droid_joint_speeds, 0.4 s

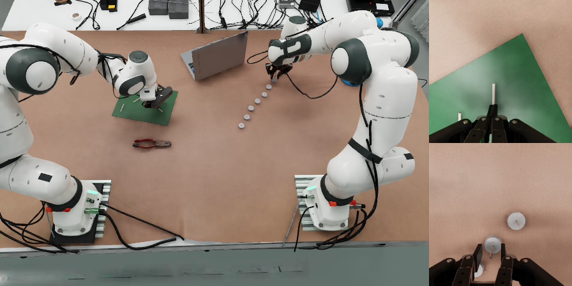R joints 11 34 3 -108 -1 143 14, 617 -387 37, 0 0 -100, -1 -100 0, 32. L joints -14 27 -16 -128 21 154 83, 455 234 16, 0 0 -100, -75 67 0, 2. Camera -222 -25 1076, 40 -3 -91, -3 -100 2

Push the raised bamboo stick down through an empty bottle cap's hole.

[0.00, -0.01, 0.00, -0.01, 0.00, 0.00, 0.00, 0.64, 0.02, -0.01, -0.02, 0.00, 0.01, -0.01, 0.00, 1.00]
